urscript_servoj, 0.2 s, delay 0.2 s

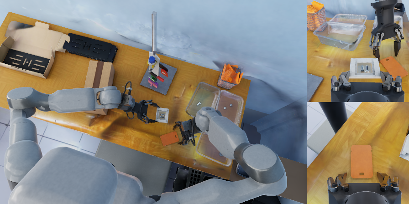R joints 52 40 -127 102 27 11 -42, 333 -226 13, -21 28 -94, 81 59 0, 77. L joints 9 -51 50 -104 -44 33 17, 397 -104 81, 14 -76 -64, -98 -19 0, 74. Camera 123 -169 1282, 26 9 -96, 31 -95 0
servoj([0.9051, 0.7048, -2.2135, 1.7852, 0.4647, 0.1943, -0.7414]) # right
rq_move(36) # right
servoj([0.1552, -0.8868, 0.8796, -1.8201, -0.7612, 0.5727, 0.3022]) # left
rq_move(44) # left

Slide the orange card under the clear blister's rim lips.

servoj([0.8999, 0.7069, -2.2129, 1.7844, 0.4615, 0.1911, -0.7359]) # right
rq_move(46) # right
rq_move(161) # left
